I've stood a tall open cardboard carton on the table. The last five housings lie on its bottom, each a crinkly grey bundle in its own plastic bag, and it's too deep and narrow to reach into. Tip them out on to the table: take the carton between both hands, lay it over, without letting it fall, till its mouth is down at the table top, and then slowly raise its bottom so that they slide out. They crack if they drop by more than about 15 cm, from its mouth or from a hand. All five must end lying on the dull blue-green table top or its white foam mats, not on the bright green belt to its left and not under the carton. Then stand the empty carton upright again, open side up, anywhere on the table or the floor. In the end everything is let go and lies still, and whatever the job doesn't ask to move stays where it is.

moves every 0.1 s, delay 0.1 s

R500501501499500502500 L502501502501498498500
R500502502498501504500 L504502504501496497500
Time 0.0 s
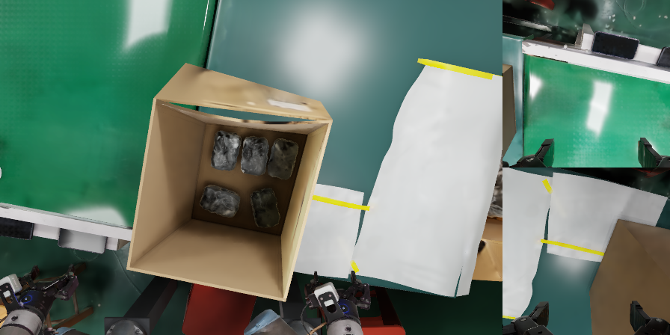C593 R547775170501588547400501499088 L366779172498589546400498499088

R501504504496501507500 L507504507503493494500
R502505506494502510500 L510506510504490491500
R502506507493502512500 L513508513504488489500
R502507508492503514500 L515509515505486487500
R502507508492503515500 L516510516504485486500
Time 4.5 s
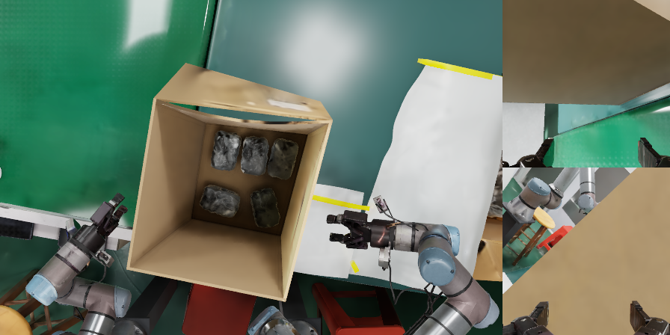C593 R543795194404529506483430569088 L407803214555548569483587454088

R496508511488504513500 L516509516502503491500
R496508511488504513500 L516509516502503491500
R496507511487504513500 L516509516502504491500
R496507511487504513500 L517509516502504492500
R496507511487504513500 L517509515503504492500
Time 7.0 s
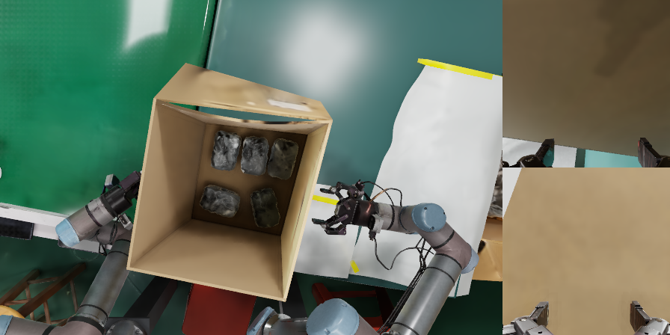C593 R537805208404482519522483596088 L429814233581518556500595468088

R498504505494501504500 L508504506502503499500
R498504504494501504500 L508504506502503499500
R498504504494501504500 L508503505502503499500
R498503503496500503500 L506503504501502499500
R498503503496500503500 L506502503501502499500
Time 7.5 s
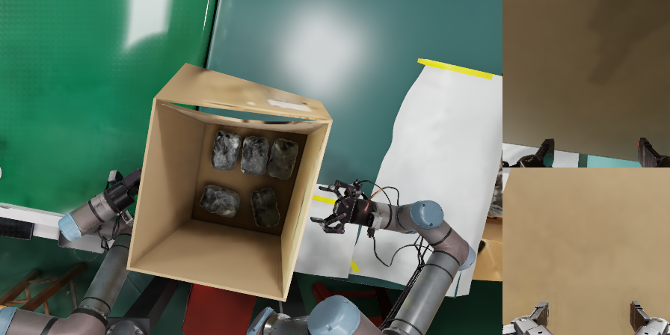C593 R536806209404479521524489597088 L431815234583516554500595470088

R498502503497500502500 L505502503501502499500
R498502503497500502500 L505502503
R499502503497501502500 L505502503501502499500
R499502503497501502500 L505502503
R499502502497501502500 L505502503501502499500
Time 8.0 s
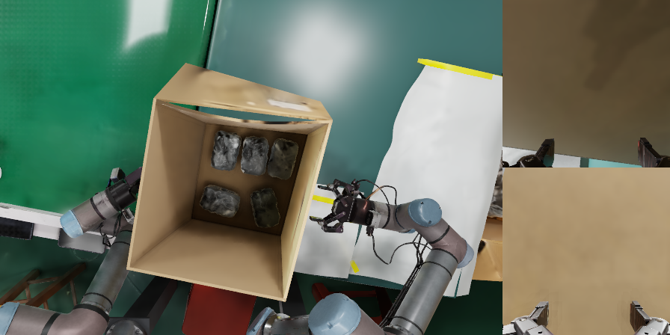C593 R536806210405478522524493597088 L433816235584515553501596471088

R499502502497500502500 L504502503
R499502502497500502500 L504502503501502499500
R499502502497500502500 L504502503
R499502502497500502500 L504502503
R499502502497500502500 L504502503501502500500
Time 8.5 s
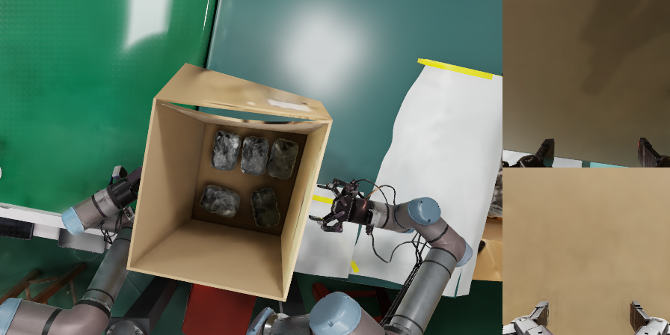C593 R536807211406477523525496597088 L434816236585514551501596472088

R499502502497500502500 L504502502
R499502502497500502500 L504502502
R498502502498501502500 L504503502501502500500
R499502502498501501500 L504503502
R499502502 L503502502
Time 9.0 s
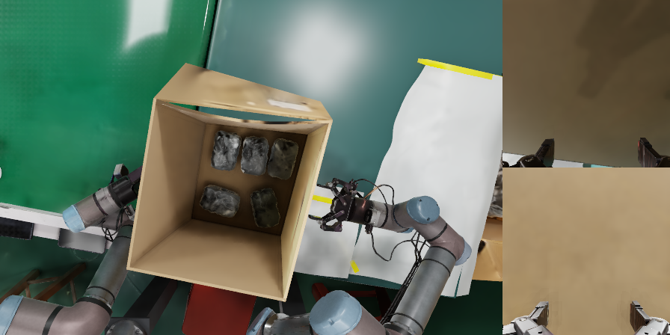C593 R535807211406475524525499597088 L435816237586514550501596473088

R499502501 L502501502
hold
hold
hold
hold
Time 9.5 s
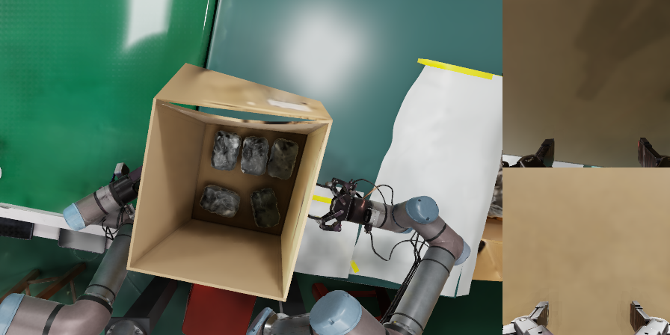C593 R535807211406475525526500597088 L435817237586513549501596473088

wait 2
R497500501 L503500499500501500500
R494500502 L506500498
R491500503 L510500498501502499500
R489500503 L512499497501503499500
R488500503 L512499497501503499500
R491500502 L510499498
R491500502 L509499498
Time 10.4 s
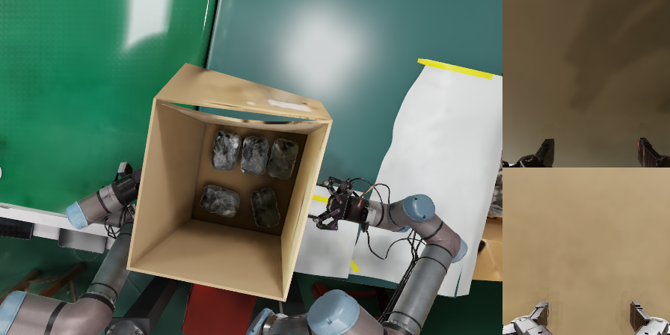C593 R532808212406475525525500597088 L438817236587512547500597474088

R492499502 L509499498500502500500
R491499502 L509499498
R492499502 L508499498
R493499502 L507499499500502500500
R493499502 L506499499
